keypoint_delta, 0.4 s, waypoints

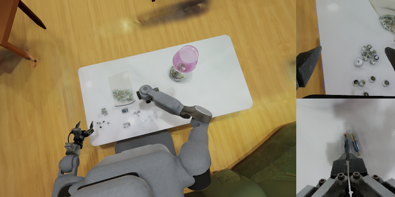R -13 1204 181, 0 100 0, 37 0 -93, 7. L -443 1050 -3, 2 59 81, 100 -2 0, 88. Camera 1232, 0 99 15, 100 0 0

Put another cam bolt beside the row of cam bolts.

R449486467493499488503499511
